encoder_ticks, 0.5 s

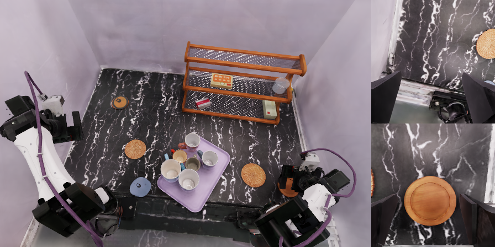R joints -55 61 25 -29 -32 -48, 168 -433 45, 64 0 -77, -1 -100 0, 89. L joints 43 69 73 -66 14 24, 199 454 222, 49 13 -86, 27 -96 1, 89. Camera -93 7 893, 50 3 -86, 9 -100 1
1419,2738,2328,1714,1687,1502,89,2537,2832,2875,1296,2213,2316,89

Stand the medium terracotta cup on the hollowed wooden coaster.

1457,2701,2327,1702,1705,1549,90,2537,2832,2875,1296,2213,2316,90
